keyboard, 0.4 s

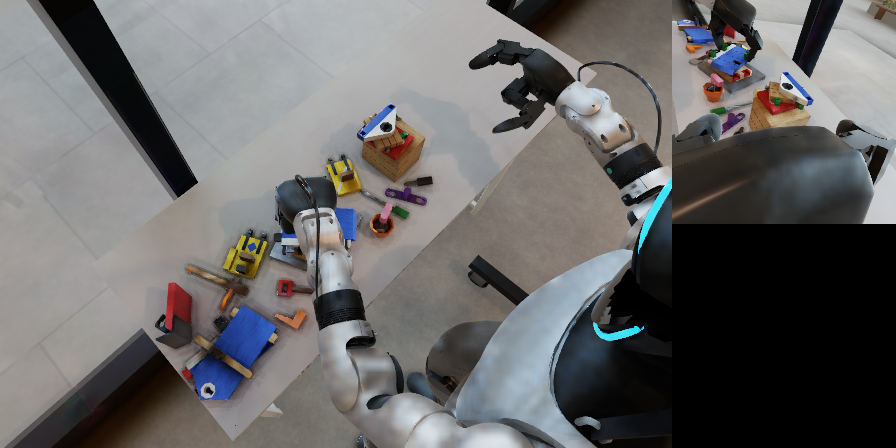R 238 552 479, -93 30 -18, -27 -26 93, 100, tips -25 25 128, -31 139 123, -51 43 53. L -36 656 297, 0 100 0, 2 0 100, 67, tips 22 40 128, 21 113 127, 47 33 51. Camera 719, 0 91 41, 100 0 0

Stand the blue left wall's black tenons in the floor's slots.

L> x26
